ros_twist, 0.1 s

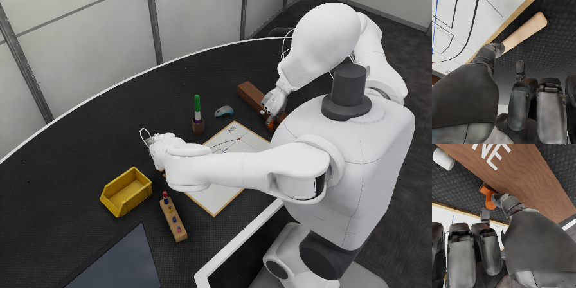R 394 -281 54, 19 -12 -97, -27 -96 7, 16, tips -48 -84 193, -47 -107 193, -28 -79 95, -8 -80 88, 11 -87 81. L 578 181 51, 0 -14 -99, 100 0 0, 33, tips -50 78 191, -49 121 192, -26 85 90, -5 87 85, 13 92 75. Camera -201 729 1111, 47 -50 -73, -73 -68 0

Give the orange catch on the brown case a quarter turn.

right_twist: {linear: {x: 0.000, y: 0.000, z: 0.000}, angular: {x: -0.04, y: -0.08, z: 0.32}}
right_gripper: {position: 0.009}
right_thumb: {thumb_x: 0.000, thumb_y: 0.000, thumb_z: 0.000}
right_index: {index_x: 0.000, index_y: 0.000, index_z: 0.000}
right_middle: {middle_x: 0.000, middle_y: 0.000, middle_z: 0.000}
right_ring: {ring_x: 0.000, ring_y: 0.000, ring_z: 0.000}
right_little: {little_x: 0.000, little_y: 0.000, little_z: 0.000}
left_twist: {linear: {x: 0.000, y: 0.000, z: 0.000}, angular: {x: 0.00, y: 0.00, z: 0.00}}
left_gripper: {position: 0.036}
left_thumb: {thumb_x: 0.000, thumb_y: 0.000, thumb_z: 0.000}
left_index: {index_x: 0.000, index_y: 0.000, index_z: 0.000}
left_middle: {middle_x: 0.000, middle_y: 0.000, middle_z: 0.000}
left_ring: {ring_x: 0.000, ring_y: 0.000, ring_z: 0.000}
left_little: {little_x: 0.000, little_y: 0.000, little_z: 0.000}
